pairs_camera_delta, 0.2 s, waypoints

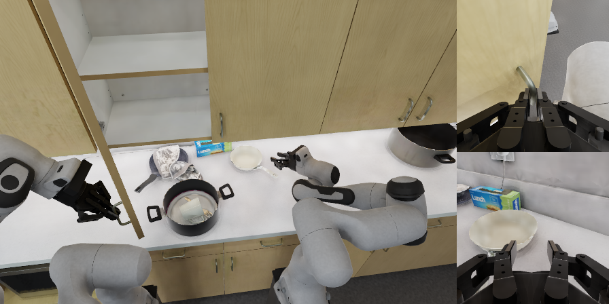R 240 26 1456, -61 -22 76, 75 -47 47, 42. L -324 170 821, 64 57 52, -6 71 -71, 8. Camera 1149, 0 -71 -71

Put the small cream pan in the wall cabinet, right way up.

R: position x=-10 y=+29 z=-30 rotation rx=+2.0 ry=+0.0 rz=+0.6 grip=+1 | L: position x=+0 y=+0 z=+0 rotation rx=+0.1 ry=+0.1 rz=+0.1 grip=-8
